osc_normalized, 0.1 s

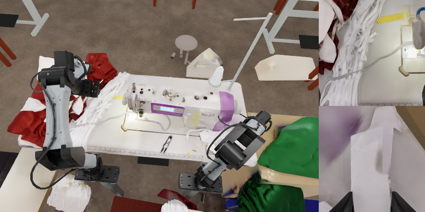R 245 -472 43, 25 -17 -95, -57 -82 0, 37. L 273 292 313, 47 0 -88, -1 -100 -1, 98. Camera -190 -45 964, 54 3 -84, 8 -100 2

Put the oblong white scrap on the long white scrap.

[0.000, 0.000, -0.020, 0.000, 0.000, 0.000, 1.00, 0.000, 0.000, 0.000, 0.000, 0.000, 0.000, -1.00]
